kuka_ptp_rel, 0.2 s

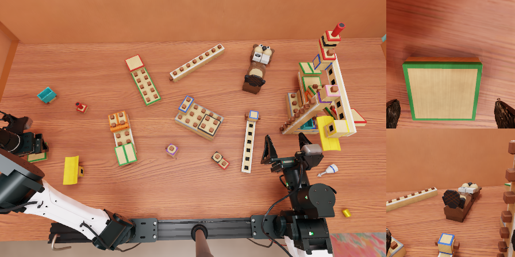R joints 2 1 1 -3 -4 6, 242 -233 189, 100 8 -4, 8 -99 -10, 96. L joints 52 129 103 -64 0 41, 264 587 37, -1 -1 -100, 19 -98 1, 82. Camera 60 34 796, 34 -1 -94, -3 -100 0

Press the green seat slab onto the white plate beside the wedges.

L: PTP_REL {A1 0.04, A2 0.38, A3 -0.67, A4 1.45, A5 0.06, A6 0.15}
L: GRIP(83.7)
